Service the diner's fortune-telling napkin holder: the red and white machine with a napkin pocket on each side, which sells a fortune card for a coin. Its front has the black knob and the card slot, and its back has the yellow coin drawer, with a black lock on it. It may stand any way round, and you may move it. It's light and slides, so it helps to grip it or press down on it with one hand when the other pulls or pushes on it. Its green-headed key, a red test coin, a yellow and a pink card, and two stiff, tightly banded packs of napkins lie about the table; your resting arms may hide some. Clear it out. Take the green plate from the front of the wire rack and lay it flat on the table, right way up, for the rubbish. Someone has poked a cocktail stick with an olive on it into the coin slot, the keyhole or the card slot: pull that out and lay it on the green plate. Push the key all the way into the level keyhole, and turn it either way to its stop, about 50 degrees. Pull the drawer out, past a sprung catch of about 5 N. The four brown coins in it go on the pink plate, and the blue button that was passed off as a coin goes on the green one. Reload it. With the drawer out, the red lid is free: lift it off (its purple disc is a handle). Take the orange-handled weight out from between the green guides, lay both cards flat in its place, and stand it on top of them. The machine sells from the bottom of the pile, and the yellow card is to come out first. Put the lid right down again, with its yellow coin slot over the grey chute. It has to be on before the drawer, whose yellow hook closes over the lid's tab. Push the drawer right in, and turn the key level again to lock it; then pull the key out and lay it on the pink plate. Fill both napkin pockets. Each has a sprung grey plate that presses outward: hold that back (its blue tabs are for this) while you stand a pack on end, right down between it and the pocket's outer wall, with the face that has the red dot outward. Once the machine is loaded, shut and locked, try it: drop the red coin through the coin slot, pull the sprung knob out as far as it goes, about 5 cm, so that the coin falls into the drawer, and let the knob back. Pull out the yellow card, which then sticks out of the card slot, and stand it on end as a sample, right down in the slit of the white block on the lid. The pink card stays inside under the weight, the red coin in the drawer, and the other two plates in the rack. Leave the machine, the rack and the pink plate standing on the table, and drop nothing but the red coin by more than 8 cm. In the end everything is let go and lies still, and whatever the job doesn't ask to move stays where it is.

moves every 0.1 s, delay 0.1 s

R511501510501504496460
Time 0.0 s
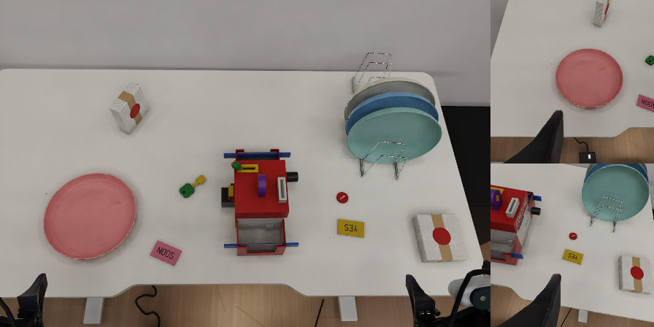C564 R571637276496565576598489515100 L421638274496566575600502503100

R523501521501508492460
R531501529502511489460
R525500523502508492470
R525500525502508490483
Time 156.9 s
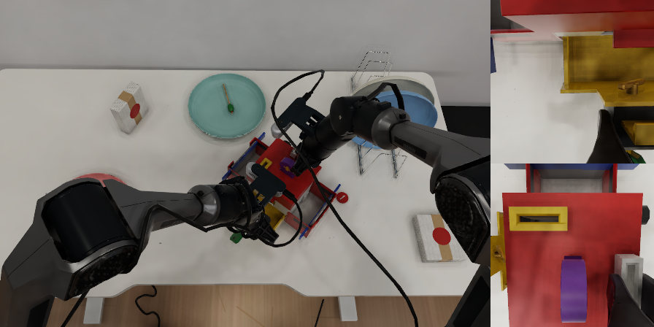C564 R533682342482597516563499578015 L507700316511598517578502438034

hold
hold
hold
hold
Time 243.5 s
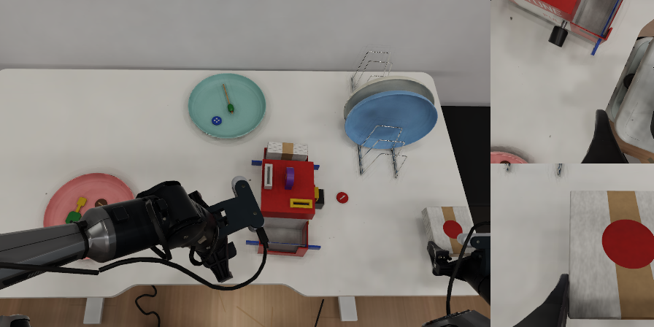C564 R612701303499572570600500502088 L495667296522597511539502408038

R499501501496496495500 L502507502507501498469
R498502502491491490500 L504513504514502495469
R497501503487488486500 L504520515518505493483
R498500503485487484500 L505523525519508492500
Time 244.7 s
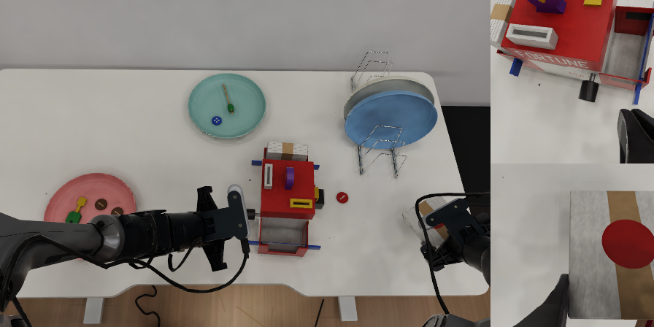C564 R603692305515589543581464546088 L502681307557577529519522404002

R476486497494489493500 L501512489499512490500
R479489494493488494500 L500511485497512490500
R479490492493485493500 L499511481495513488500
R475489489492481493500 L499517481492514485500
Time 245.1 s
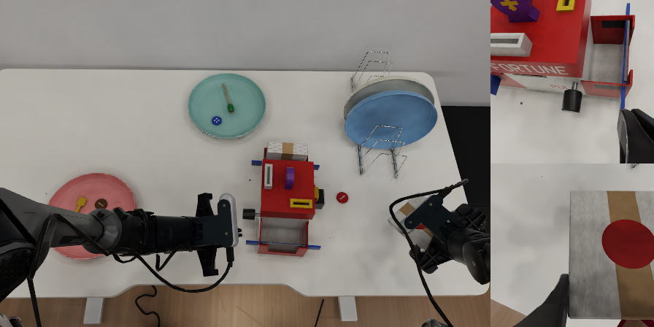C564 R595687303516590539568461562088 L502686303569570517508516402002

R473489486491479493500 L501521483490514484500
R470488482492482497500 L503521490490512484500
R466487479493485500500 L504519496491509485500
R464488479494488502500 L505516501492507486500
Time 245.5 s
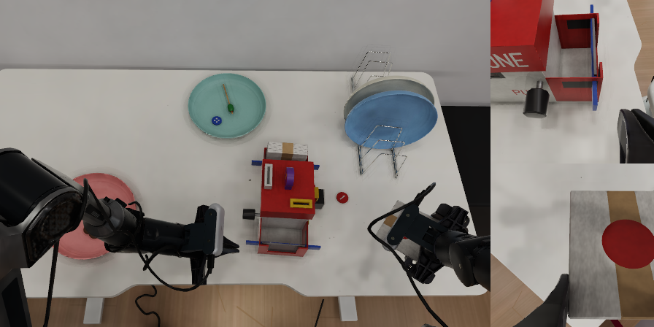C564 R588683299515592536552462576088 L502693298579561501497505400002

R465490476494489504500 L504509503495504490500
R466492473494490506500 L503502503498502494500
R465493471493489507500 L503498502500501497500
R474495479494492506500 L503498503
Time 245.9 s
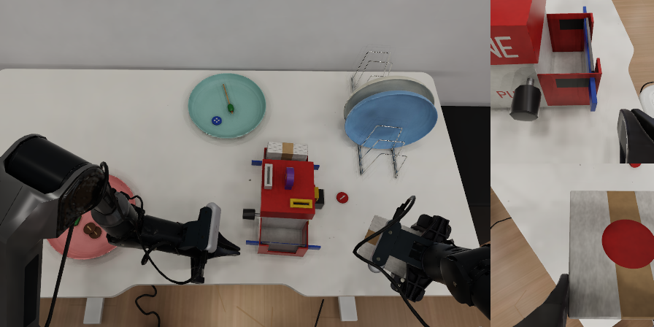C564 R575679289505595532541469586088 L502696298584554494493500400002

R474496478494490505500 L502498503
R471495475494487506500 L502498503
R474495477495488506500 L501499502
R475496478494488504500
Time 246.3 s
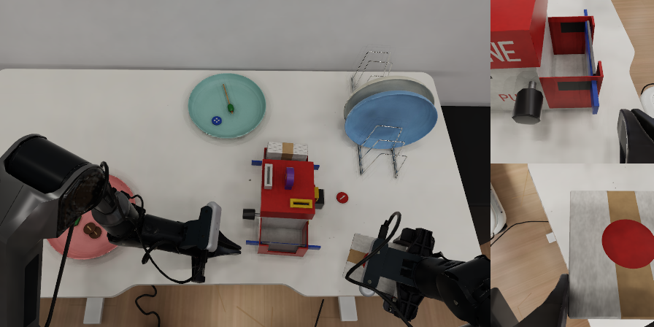C564 R569678283498596528531474592088 L503696298584553494493500400002

R474496479495485503500
R474495485496483500500
R476494491498482497500
R477492502502482494500
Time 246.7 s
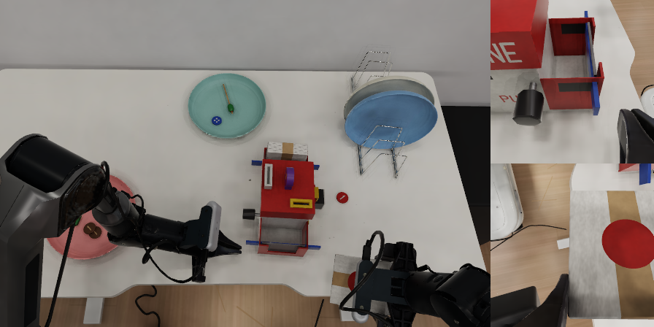C564 R560677276491597522512479597088 L503696299585553494493500400002

R479493509504482491500
R480494514506482489500
R481494516506481488500
R480495517507481487500
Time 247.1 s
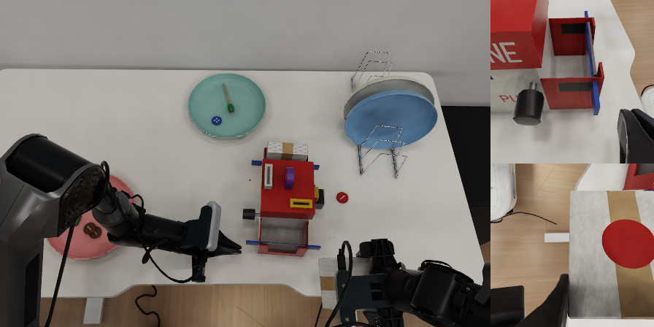C564 R556676278496597525491474596088 L503696299585553494493500400002

R480495517507480487500
R481495517507481487500
R481495517507481487500
R481495517507480487500
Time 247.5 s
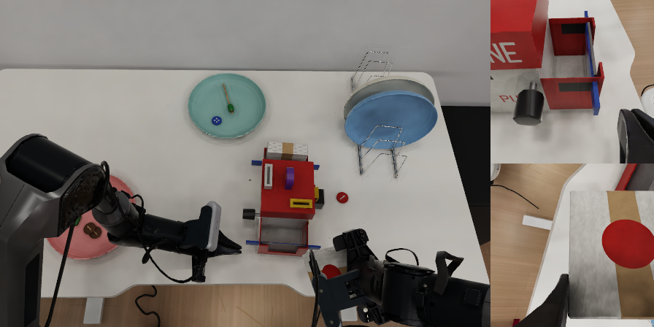C564 R550675284502594533466470589088 L503696299585553494493500400002

R481495517507480486500
R481496517507480486500
R480495517507480486500
R480495517507479486500
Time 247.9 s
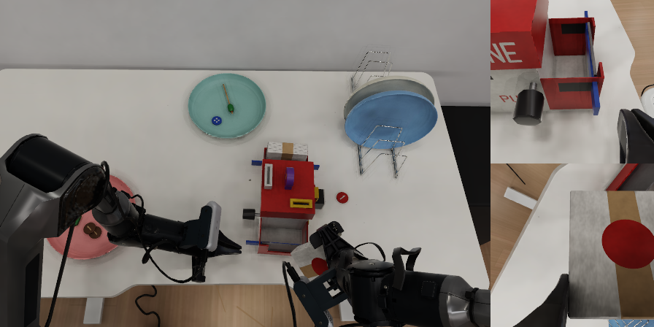C564 R545674290509590542441471575088 L503696299585553494493500400002

R480495516507479486500
R481495516507479486500
R481496517507479485500
R481496517508479485500
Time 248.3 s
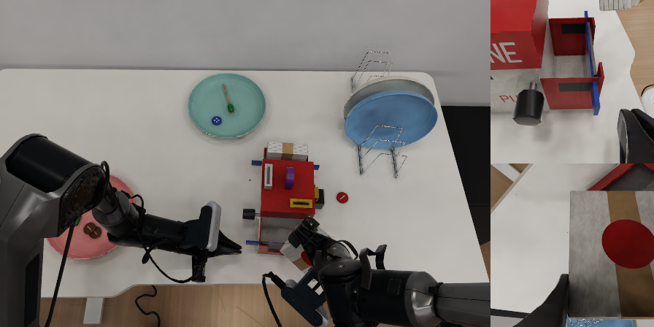C564 R540673294510586550424475560088 L503696299585553494493500400002

R480495517508479485500
R480495517508479486500
R480495517508479485500
R480495516508480485500
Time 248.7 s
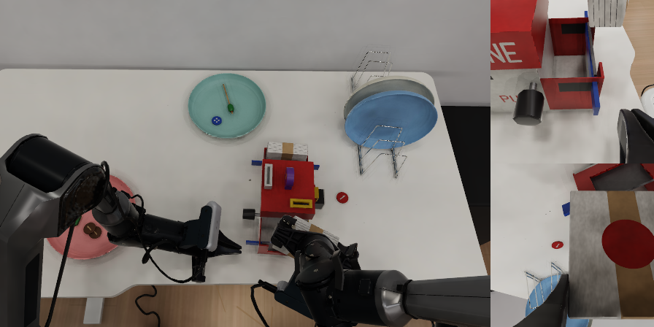C564 R535672300510580559409483538088 L503696299585553494493500400002

R480494516508480485500
R485495512506486490500
R487497511506487491500
R487498510505488491500
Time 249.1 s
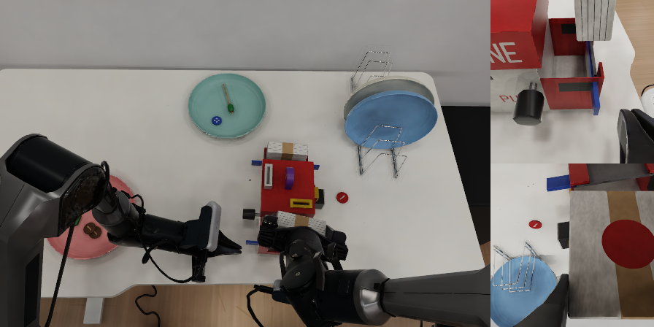C564 R530671304507575566402493519088 L503696299585553494493500400002

R487498509505489491500
R490501506504493494500
R494504504503496496500
R496506503502498498500
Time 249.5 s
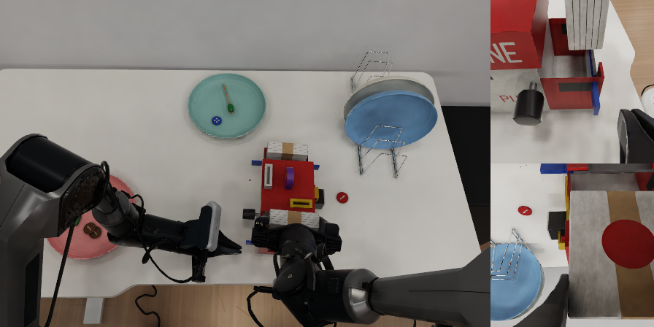C564 R527672307505572569400500508088 L503696299585553494493500400002

R497508502
R498510501
R499509500
R499506499
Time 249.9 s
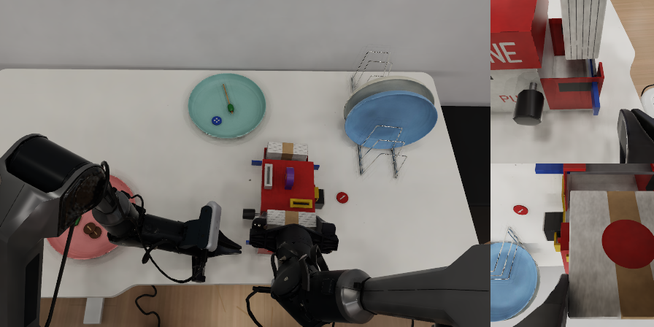C564 R527674307504572570400499507088 L503696299585553494493500400002

R499503500
R500502500
R500502500
R500502500
hold
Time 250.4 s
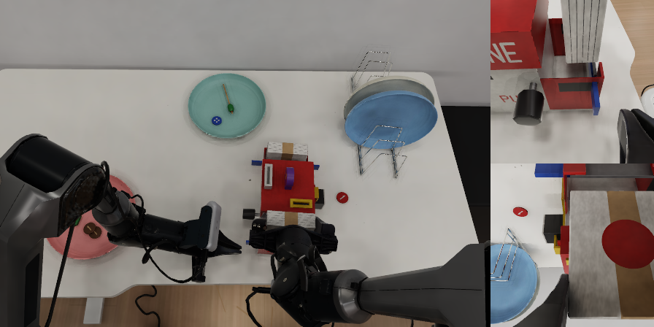C564 R527674307505572570400500507088 L503696299585553494493500400002

hold
hold
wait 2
L511505499
L521511499
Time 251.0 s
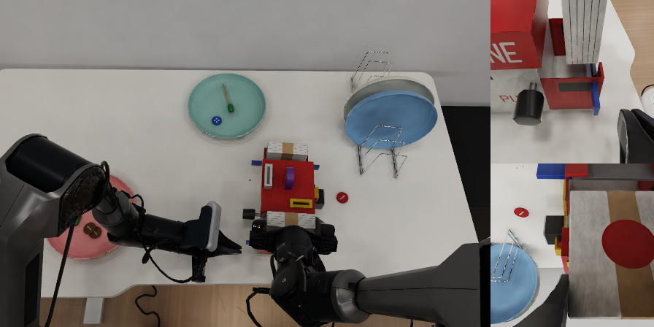C564 R527675307505572570400500507088 L503696299585553494493500400002

L524511503500500499500
L521510508
L513505515
L508502517
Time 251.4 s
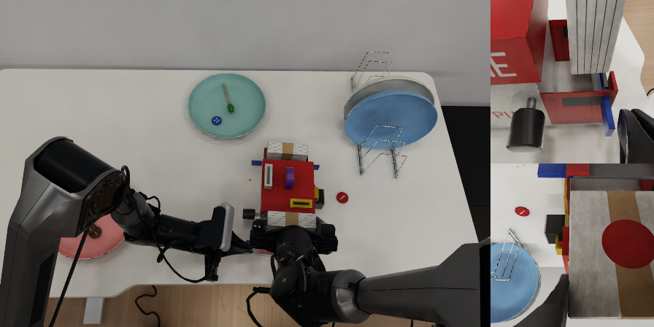C564 R527675307506571570400501507088 L510700301585552494492501400002

L504501515
L501502514
L500502513
L499502513
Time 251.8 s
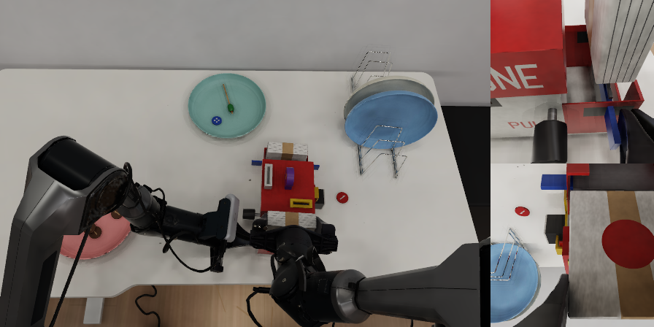C564 R527675307506571570400501507088 L512699304586551493491501400002

L499502511
L499502511
L499502512
L499502511
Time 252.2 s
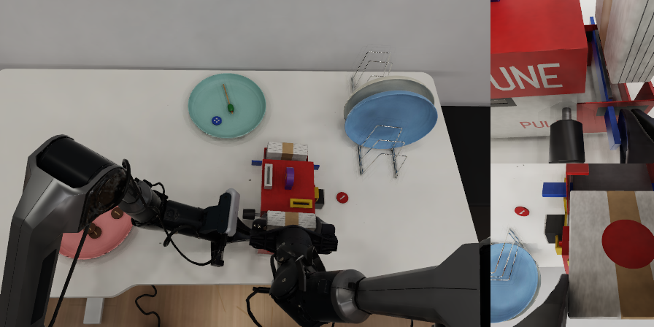C564 R527675307506571570400501507088 L512699307586551492491501400002

L499502508
L499502505
L499502504
L499502504
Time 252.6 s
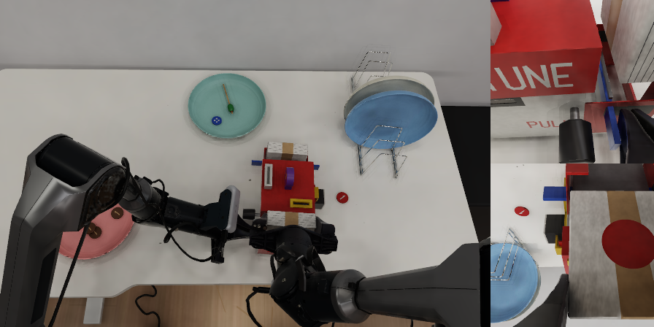C564 R527675307506571570400501507088 L512699308586551492491500400002

L499502504
L499502504501498501505
L499501504501499501505
L500500503
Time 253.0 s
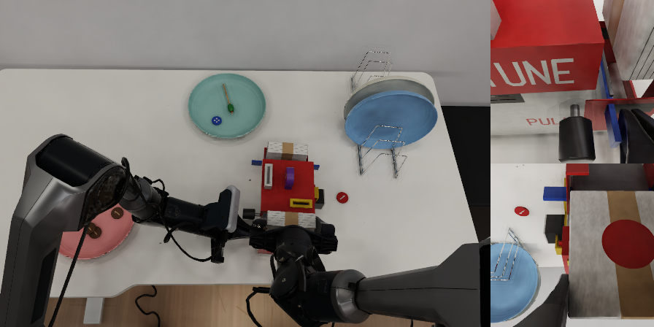C564 R527675307506571570400501507088 L512700308585552492491500400002

L500500503
L500499502
L500499502
L500499502
L500499502
L500499502
L500499502
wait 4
R498501499499501499500
R497503498
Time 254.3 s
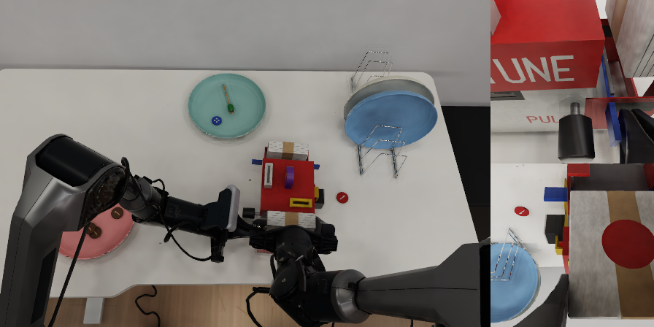C564 R527675307506571570400501507088 L511700309585553493492500400003

R498504497499502499500
R499505497499503498500
R501507498499503499500
R502508499
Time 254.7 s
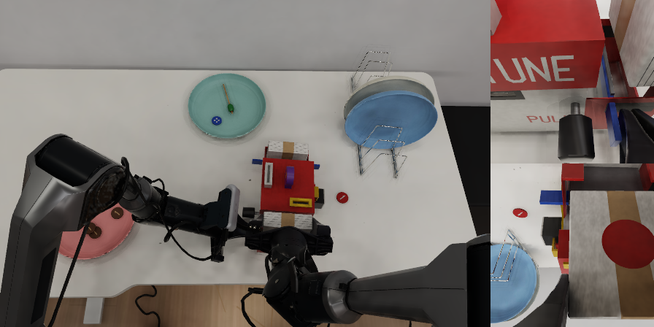C564 R525676307507571570400502508088 L511700309585553493492500400003

R503509499
R502510499
R502511499
R502512499
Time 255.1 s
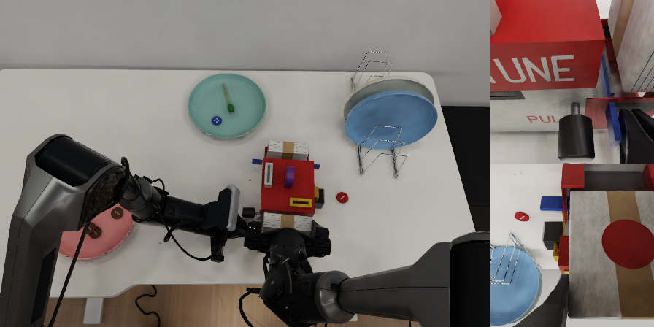C564 R525678307509571570401502510088 L511700309585553493492500400003

R503510499
R503511498
R503512498
R503512498
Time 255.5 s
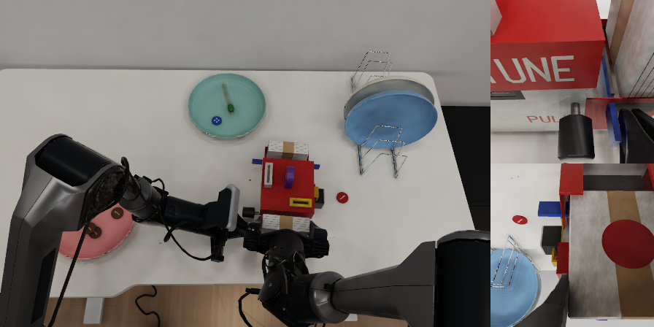C564 R525680307508571570401502510088 L511700309585553493492500400003

R503513498
R503513498
R503513497
R503510497
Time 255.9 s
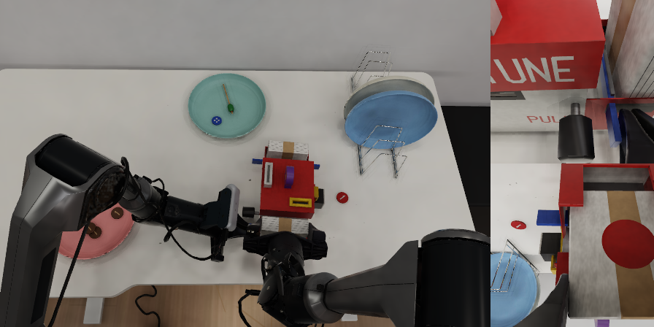C564 R525683307508571570401502510088 L511700309585552493492500400003

R503510498
R504511498
R504513498
R503513498
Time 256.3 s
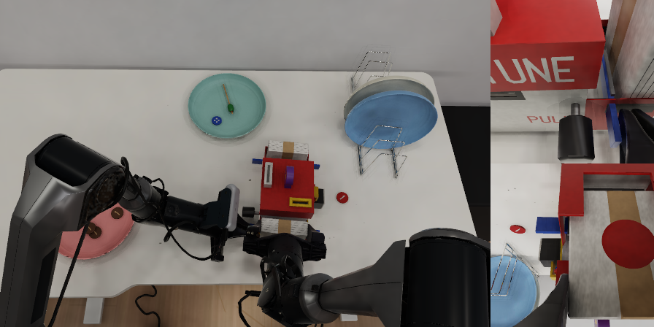C564 R525685307508571570400502510088 L511700309585552493492500400003

R503513498
R504513498
R504510498
R504510498
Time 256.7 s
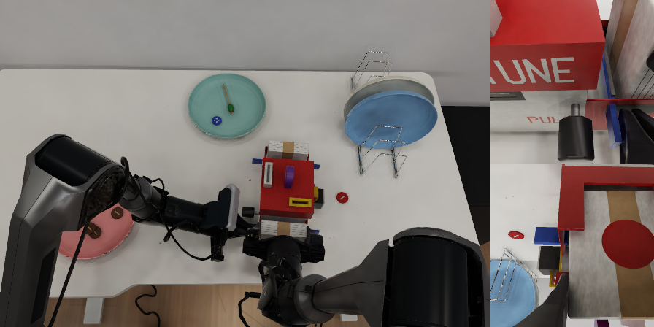C564 R525688307508571570400502510088 L511700309585552494492500400003

R504511498
R504513498
R504513498
R504513498
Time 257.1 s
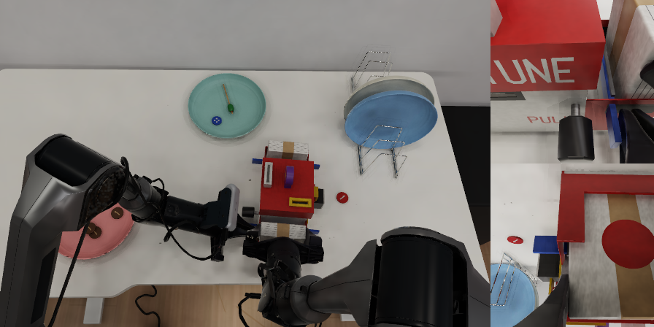C564 R525691307508571570400502510088 L511700309585552494492500400003

R504512498
R504510498
R504507498
R504505498
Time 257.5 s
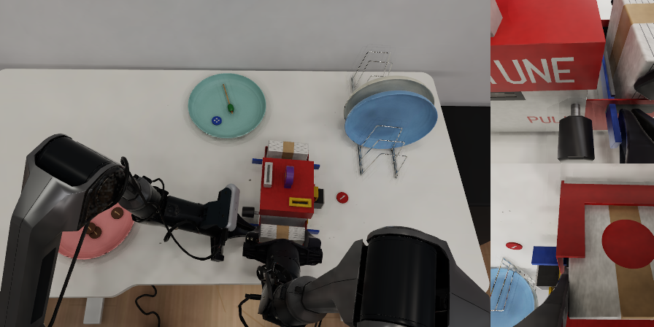C564 R525694307508571570400502510088 L511700309585552494492500400003

R504504498
R504504498
R504503498
R504503498
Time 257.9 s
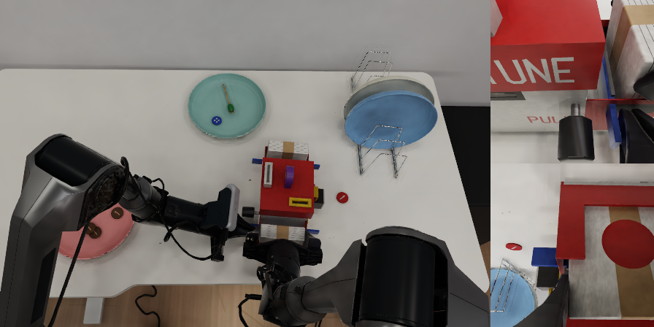C564 R525694307508571570400501510088 L511700309585552494492500400003

R500500500500500500500
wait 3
L501500495
L501500491
L492496490
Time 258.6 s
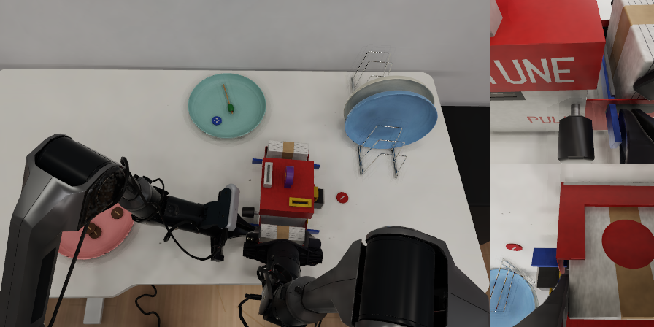C564 R525694307508571570400501510088 L511700309585552494492501400003

L485492489
L474486490
L466482492
L471485490
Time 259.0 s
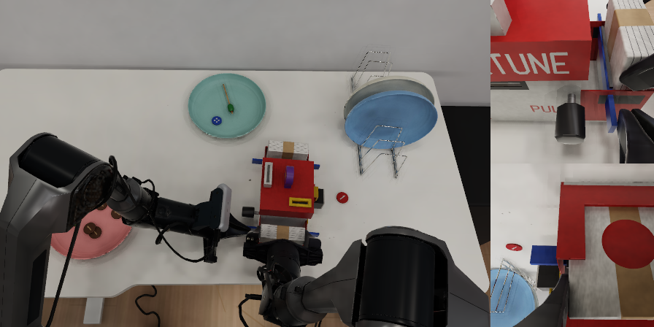C564 R525694307508571570400501510088 L505696309585553497495502400003

L483492489498503500500
L494498489498503500500
R500500500500500500514 L498500489498502499500
R500500500500500500513 L499501489497502499500
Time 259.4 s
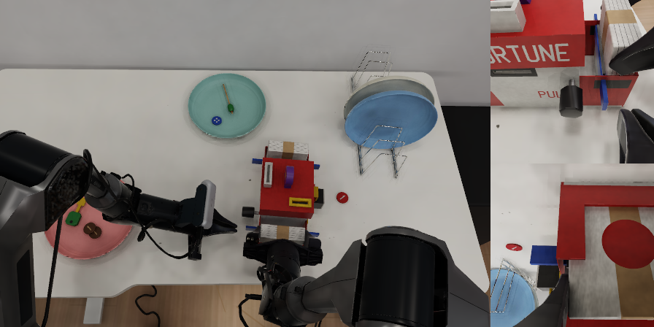C564 R525694307508571570400501510090 L501693309585553497494503400003

R500500500500500500508 L499501490498502500500
L499501490
L499501492
L499501494
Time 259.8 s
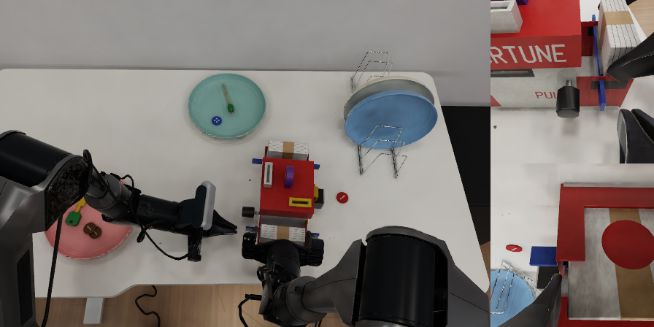C564 R525694307508571570400501510099 L500693308585552496494502400003

L500500496
L501500498
R499489490
R497479479
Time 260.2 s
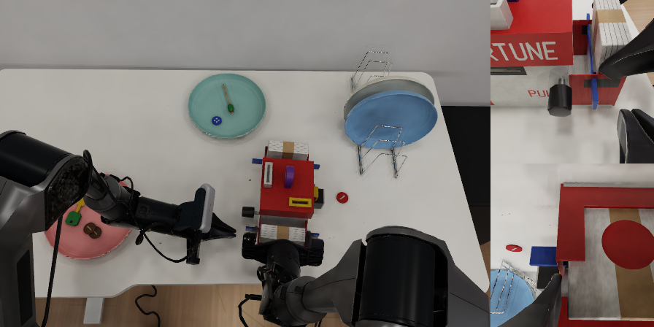C564 R525694307508571570400501509099 L500694306585553494493501400003

R497474475
R506468481499502501500
R516464489497505501500
R524465502496507502500
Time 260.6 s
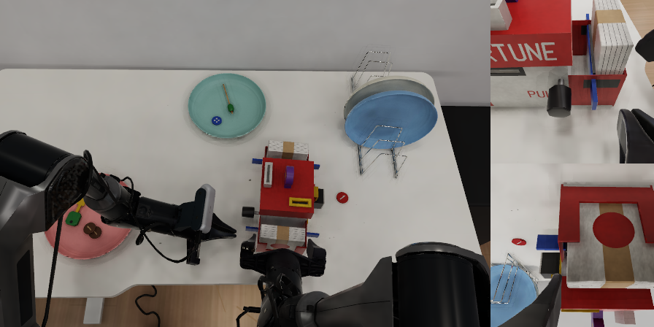C564 R525684300507572569401500510099 L500694306585552494493501400003

R529469512494508502500
R532473519494508502500
R531477522493508505460
R529481523493508507460
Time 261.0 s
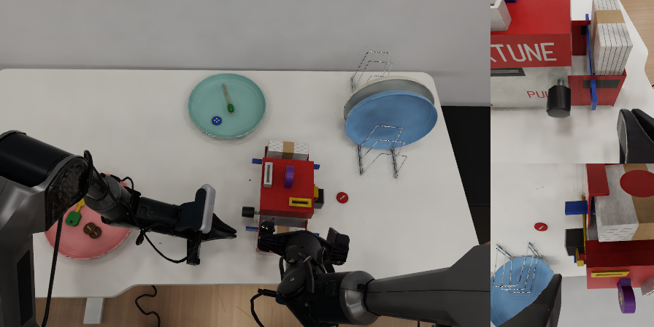C564 R533675305511576565402498519092 L500694306585552494493501400003

R522486519494507507462
R520493521495508510481
R518498526496510514493
R517505529497511518500
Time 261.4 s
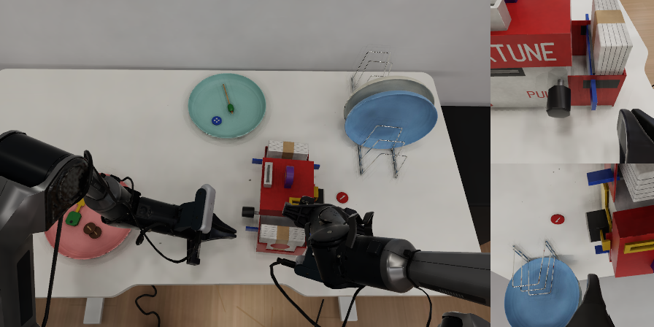C564 R544672314512581557405491532047 L500694306585552494493501400003

R515510528498511521500
R515512524498511522500
R516513521498512522500
R515513515497512522500
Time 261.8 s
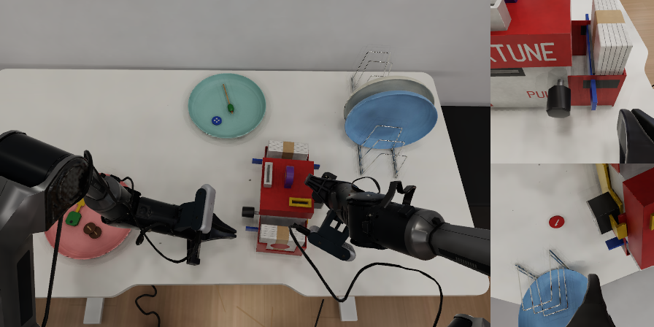C564 R550676323502584554415472546047 L500694306585552494493501400003

R515514511496511521500
R507510506496510522500
R501507504496510523500
R497503503497510523500
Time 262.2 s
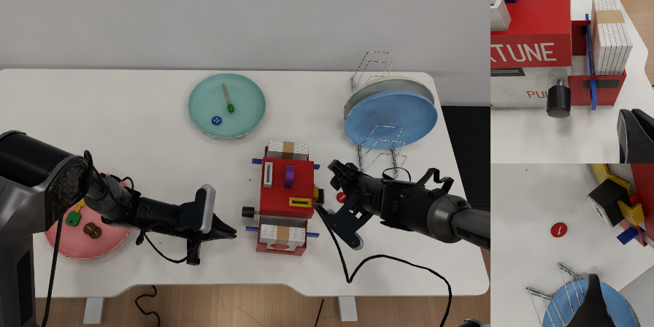C564 R555680326492585551428459556047 L500694306585552494493501400003

R496501504497510524500
R502499504497511524500
R507499503497511523500
R511498500497511523500
